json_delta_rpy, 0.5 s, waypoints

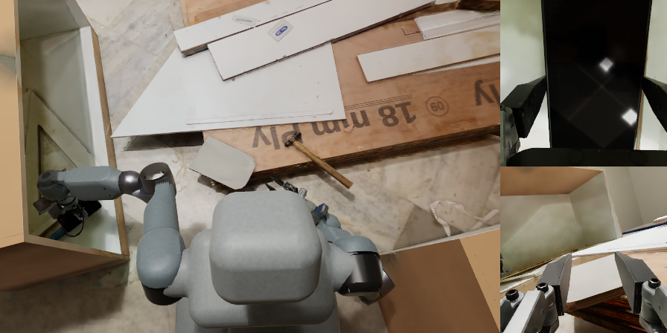R 349 -71 81, 59 78 23, 81 -54 -25, 39. L 260 698 45, -10 18 -98, 75 66 5, 80. Camera -16 22 1367, 32 -1 -95, -3 -100 0

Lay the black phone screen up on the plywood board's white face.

{"right": {"position": {"x": -0.8, "y": 0.9, "z": -0.5}, "rotation": {"roll": -0.2, "pitch": -0.1, "yaw": 0.4}, "grip": 0.40}, "left": {"position": {"x": 43.1, "y": -18.5, "z": 9.7}, "rotation": {"roll": 4.7, "pitch": 6.6, "yaw": -13.2}, "grip": 0.59}}
